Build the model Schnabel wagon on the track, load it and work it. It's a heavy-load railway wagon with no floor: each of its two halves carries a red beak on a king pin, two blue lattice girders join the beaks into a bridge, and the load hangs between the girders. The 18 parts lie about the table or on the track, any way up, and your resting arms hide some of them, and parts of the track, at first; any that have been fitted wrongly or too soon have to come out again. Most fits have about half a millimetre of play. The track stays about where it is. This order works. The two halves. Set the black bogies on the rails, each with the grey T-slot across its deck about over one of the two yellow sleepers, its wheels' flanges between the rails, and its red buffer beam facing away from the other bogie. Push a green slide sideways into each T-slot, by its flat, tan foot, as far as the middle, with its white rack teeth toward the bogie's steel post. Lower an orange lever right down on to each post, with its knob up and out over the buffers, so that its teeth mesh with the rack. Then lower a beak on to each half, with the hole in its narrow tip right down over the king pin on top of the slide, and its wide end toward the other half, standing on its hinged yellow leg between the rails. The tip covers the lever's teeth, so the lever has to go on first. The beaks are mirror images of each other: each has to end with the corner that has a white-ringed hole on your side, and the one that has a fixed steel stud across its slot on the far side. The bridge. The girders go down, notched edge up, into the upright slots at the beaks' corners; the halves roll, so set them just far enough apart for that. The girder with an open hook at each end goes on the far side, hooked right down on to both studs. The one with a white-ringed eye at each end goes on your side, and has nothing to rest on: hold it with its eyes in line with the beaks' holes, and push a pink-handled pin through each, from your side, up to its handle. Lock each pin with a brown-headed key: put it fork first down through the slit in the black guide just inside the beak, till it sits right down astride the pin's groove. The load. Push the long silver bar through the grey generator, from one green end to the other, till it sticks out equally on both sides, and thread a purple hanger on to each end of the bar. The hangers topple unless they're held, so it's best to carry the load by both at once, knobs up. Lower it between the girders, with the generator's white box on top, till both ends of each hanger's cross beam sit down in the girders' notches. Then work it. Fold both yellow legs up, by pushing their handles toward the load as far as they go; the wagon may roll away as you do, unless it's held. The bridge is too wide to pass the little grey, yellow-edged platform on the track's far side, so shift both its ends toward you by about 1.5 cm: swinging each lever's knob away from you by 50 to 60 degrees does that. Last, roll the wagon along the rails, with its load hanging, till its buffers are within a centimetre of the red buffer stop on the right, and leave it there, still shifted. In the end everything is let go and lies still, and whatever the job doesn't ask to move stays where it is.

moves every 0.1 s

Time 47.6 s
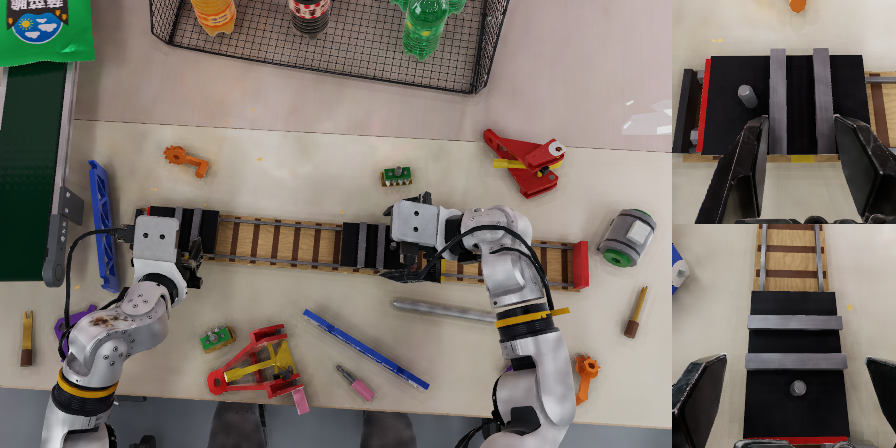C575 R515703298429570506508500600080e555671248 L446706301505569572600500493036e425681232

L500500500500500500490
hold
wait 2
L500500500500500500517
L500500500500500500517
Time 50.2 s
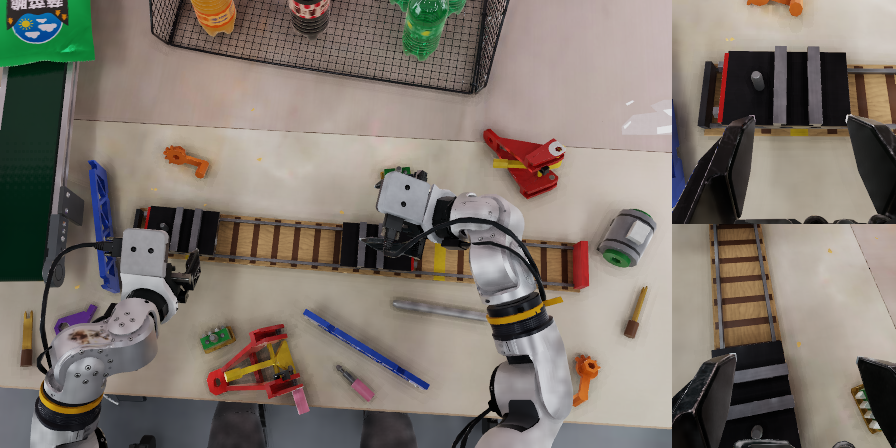C575 R509691308429566527529493595063e553669251 L446699295505569572600500493051e423680230

R488470538507533508485
R495473537506535507500
R504481531503536506500
R511487527501536504500
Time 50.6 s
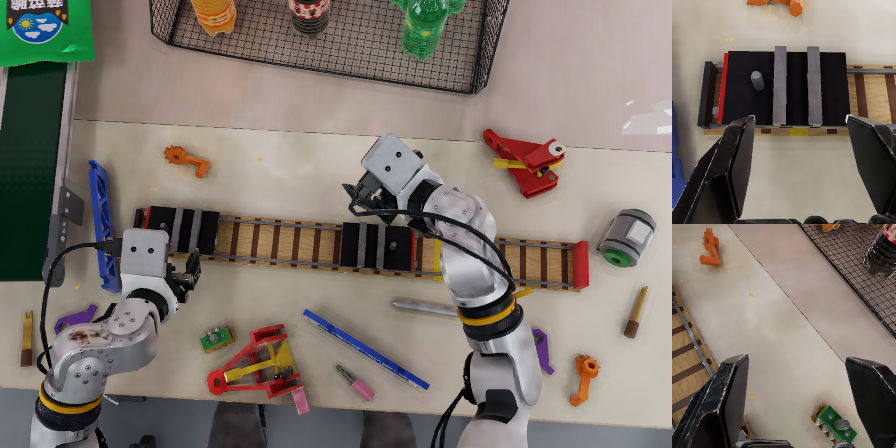C575 R506683320442557557566492575055e546671254 L446699295505569572600500493051e423680230

R520496520499536503500
R525502515497536501500
R528513507494536500500
R531524501491535499500
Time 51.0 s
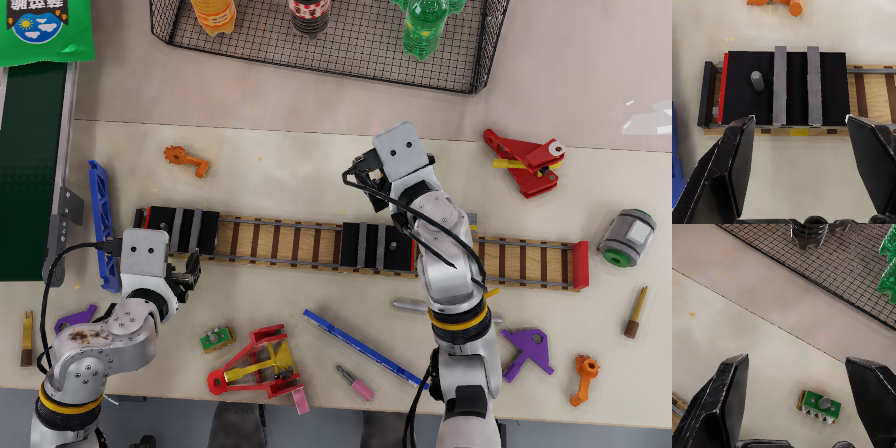C575 R513685325467560573591498542055e536675255 L446699295505569572600500493051e423680230

R530532496490531498500
R528537493489528498500
R519536494491519498500
R513535496493513497500
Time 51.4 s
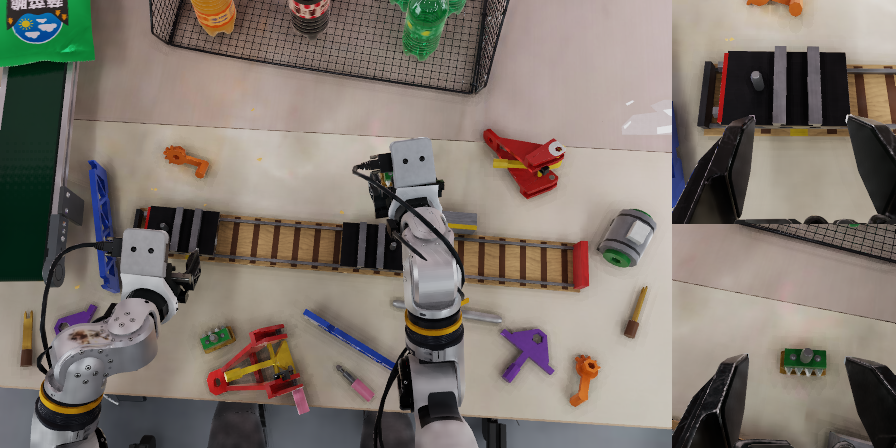C575 R520697322489569572599502514055e528680252 L446699295505569572600500493051e423680230

R509527500497507496500
R502519502499503497500
R499510502
R497505501e504501498
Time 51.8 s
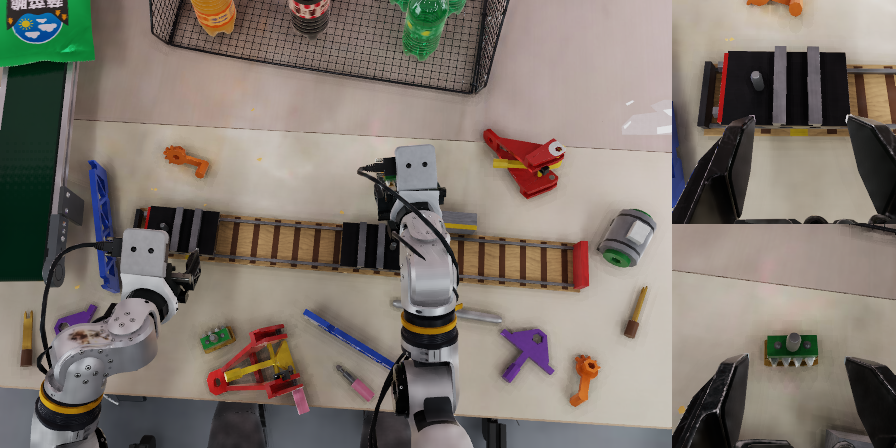C575 R523702323495570571600500507055e527682251 L446699295505569572600500493051e423680230

R497502499e504501499
R493502498500497499500
R492502498500497499500
R493501499
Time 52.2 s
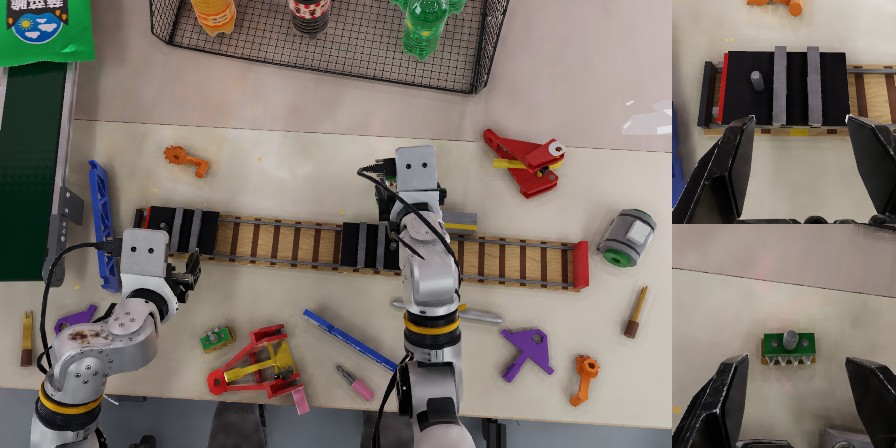C575 R523703323495571571600499508055e528682250 L446699295505569572600500493051e423680230

R496500500
R498500500
hold
hold
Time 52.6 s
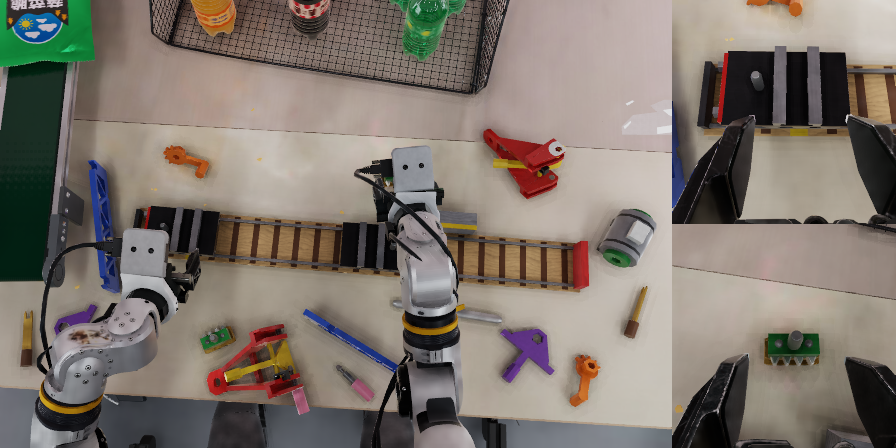C575 R522703323495570571600499509055e528682250 L446699295505569572600500493051e423680230

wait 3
R500510505501499501500
R501519509501498502500
R501518508
R499512507
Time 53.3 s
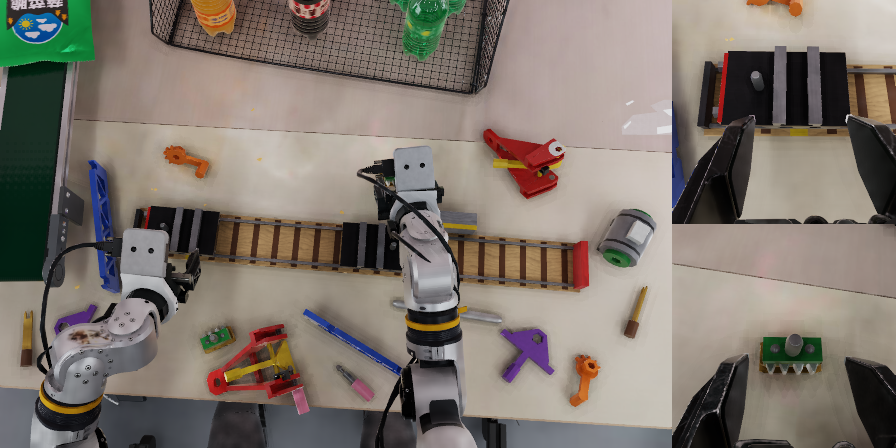C575 R523707325493569572599500510055e529682250 L446699295505569572600500493051e423680230

R498509507
R498509508
R498506510
R499503507
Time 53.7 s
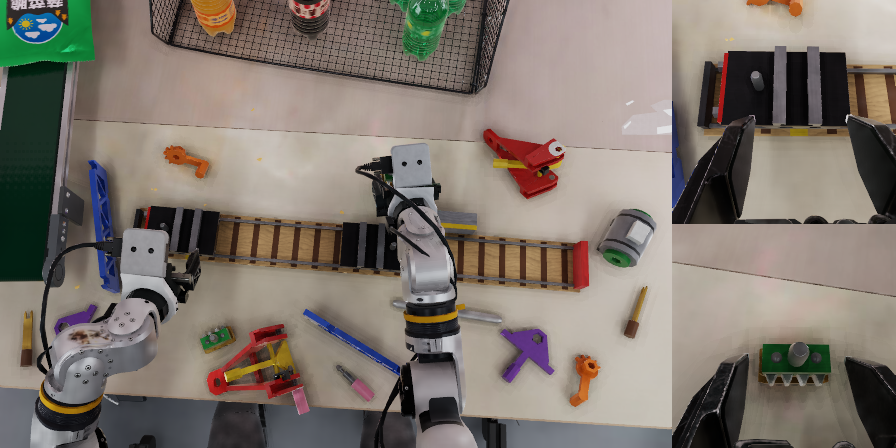C575 R522711327493570571599500510055e529682250 L446699295505569572600500493051e423680230

R499501504
R500499502500500500460
R500498502500500500460
R500497502501500500460
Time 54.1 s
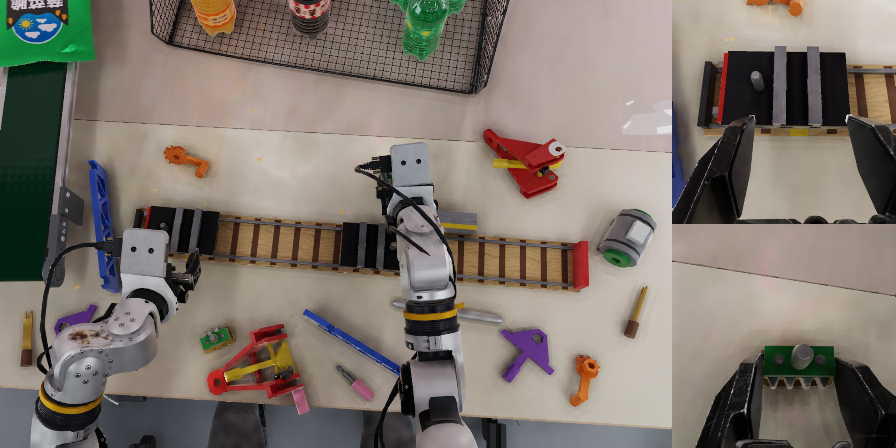C575 R522712328492570571599500511038e529681251 L446699295505569572600500493051e423680230

R500497501501500500463
R500497501501500500463
R500498501501500500463
R500486501
R500473500
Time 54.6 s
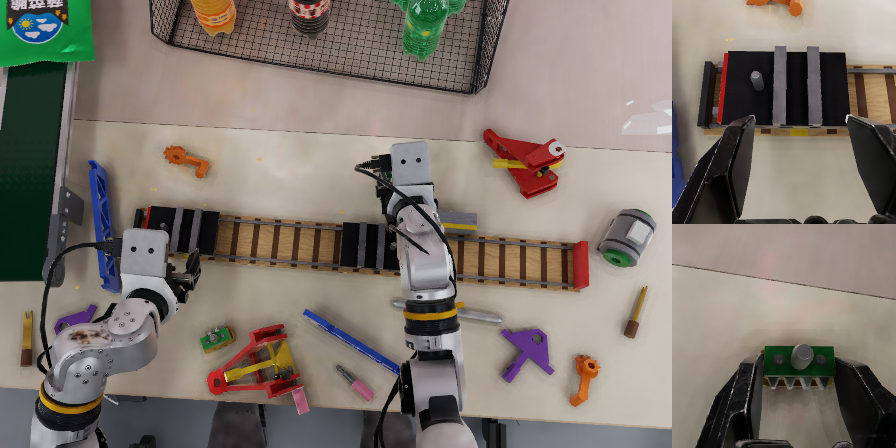C575 R522709328492570571599500511038e529681251 L446699295505569572600500493051e423680230

R500477500
R500489499
hold
hold
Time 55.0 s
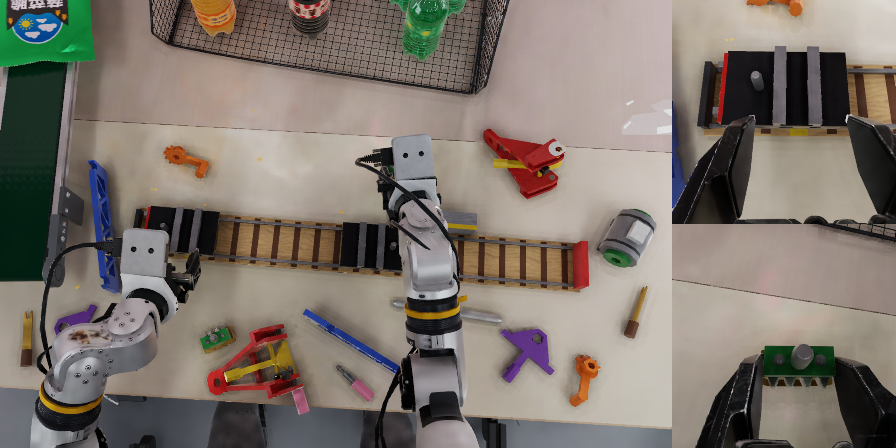C575 R522705328492570571599500511038e529680253 L446699295505569572600500493051e423680230

hold
hold
R499489500
R499478499
R499464498502497500490
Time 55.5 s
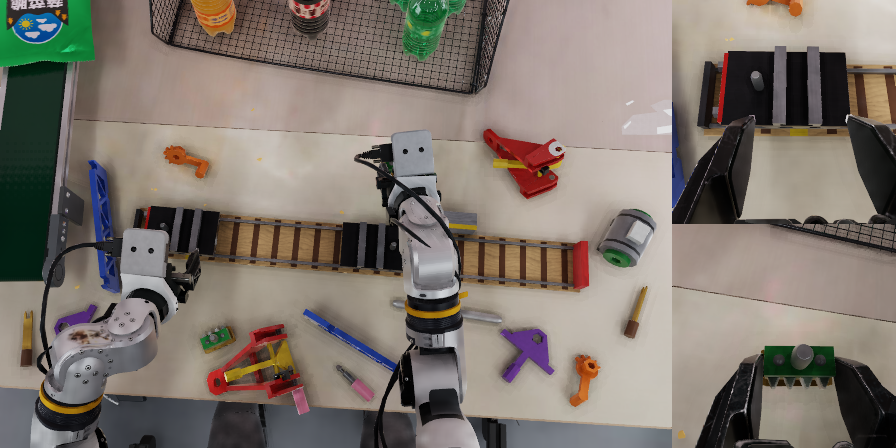C575 R521700328491569572599501512038e530678254 L446699295505569572600500493051e423680230

R501455496504495500490
R497452493509486501490
R490452491513476501490
R483462484514469500490
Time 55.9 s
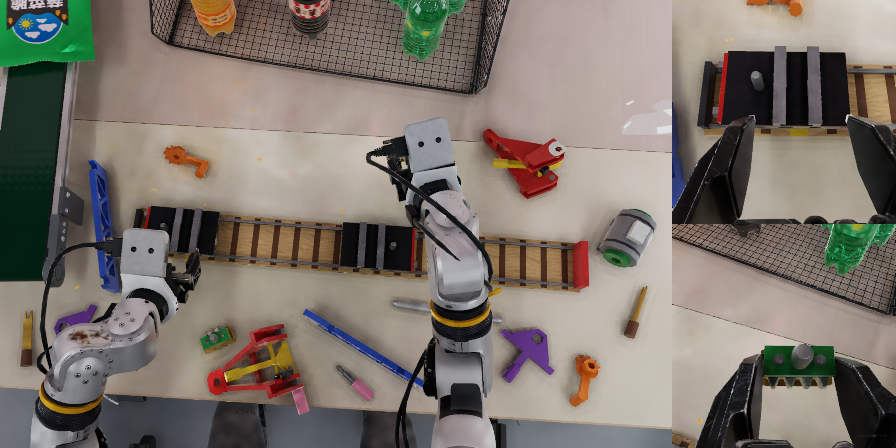C575 R522683326479560577596498528038e537675255 L446699295505569572600500493051e423680230

R480474478511466499490
R474487469507464498490
R476492464505464497490
R477501456502464496490
